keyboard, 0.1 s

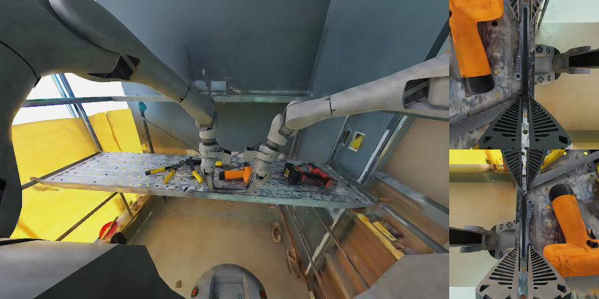R 118 436 480, -32 95 2, 9 0 100, 18. L -64 438 496, 0 100 0, -9 0 -100, 12. Base. Camera 460, 0 42 91, 100 0 0

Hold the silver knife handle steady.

R> x18 L> d3 x5
